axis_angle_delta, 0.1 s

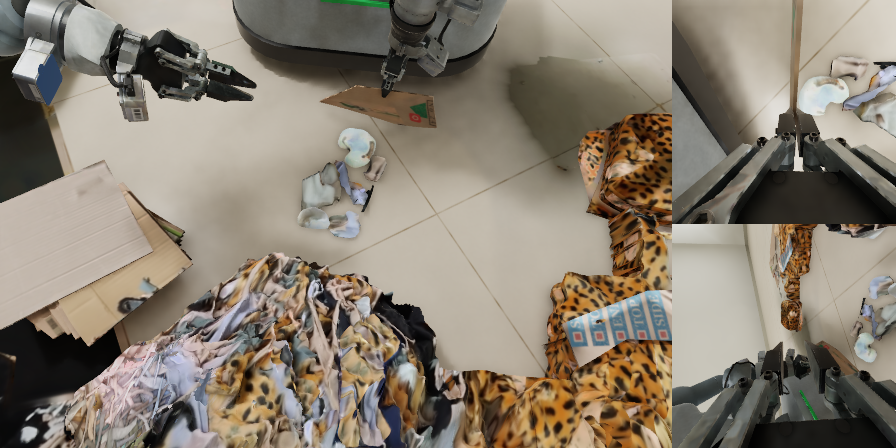R 351 -143 307, 0 95 -30, 0 -30 -95, 25. L 158 56 110, -1 -11 -99, 97 -23 1, 3. Camera 731 1 752, -41 -2 -91, -10 99 3

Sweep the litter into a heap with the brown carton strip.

right rotation: -0.41 -0.18 0.90 0.1; gripper: 2.6
left position: -0.2 0.2 -2.5; rotation: 0.43 0.61 0.67 1.1; gripper: 0.0
